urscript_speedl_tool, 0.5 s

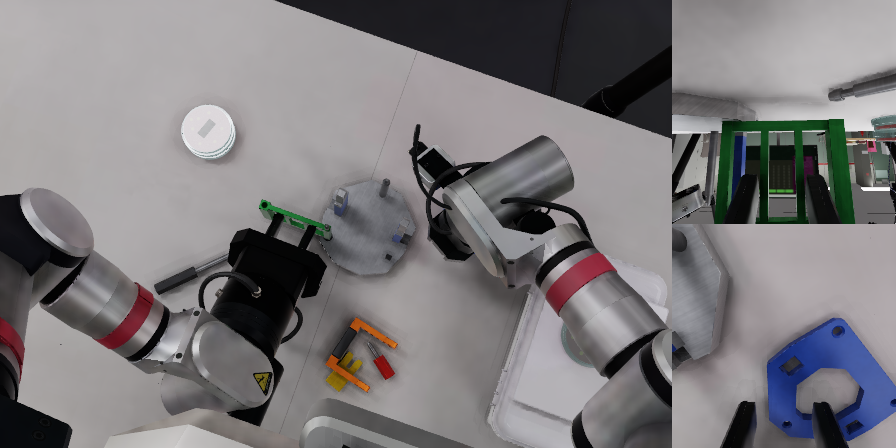R 175 1032 157, 0 100 0, 78 0 63, 38. L -55 998 150, 30 56 77, -93 1 35, 31. Camera 1067, 0 99 16, 100 0 0

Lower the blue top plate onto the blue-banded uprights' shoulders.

speedl(in_tool([0.000, 0.000, 0.012, 0.00, 0.00, 0.00]), a=5) # right
rq_move(142) # right
speedl(in_tool([0.000, 0.000, 0.000, 0.00, 0.00, 0.00]), a=5) # left
rq_move(255) # left
